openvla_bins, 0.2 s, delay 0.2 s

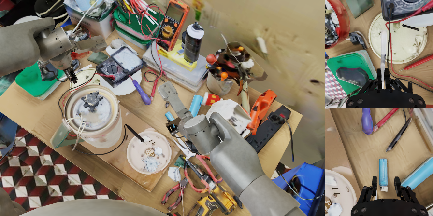R 43 38 946, -21 -12 97, 85 -52 12, 33. L -306 -114 966, -12 17 98, 52 85 -8, 5. Camera 937, 0 -42 -91

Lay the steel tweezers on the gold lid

127 129 131 128 128 128 120 127 128 138 127 131 127 0
